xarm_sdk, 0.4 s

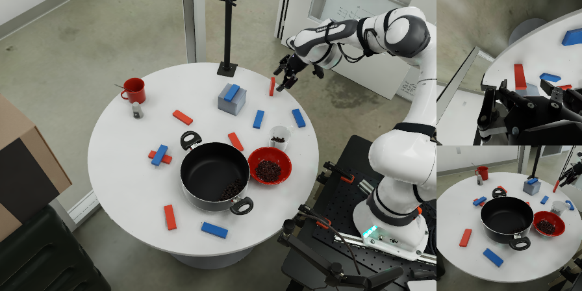R 554 -413 80, 44 30 -85, -56 83 0, 88. Camera 170 679 1243, 30 -48 -82, -85 -53 1
arm.set_servo_cartesian([554.0, -412.6, 79.8, 179.8, 32.2, -145.9])
arm.set_gripper_position(847)

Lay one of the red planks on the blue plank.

arm.set_servo_cartesian([559.6, -416.6, 70.8, 180.0, 32.1, -146.2])
arm.set_gripper_position(848)
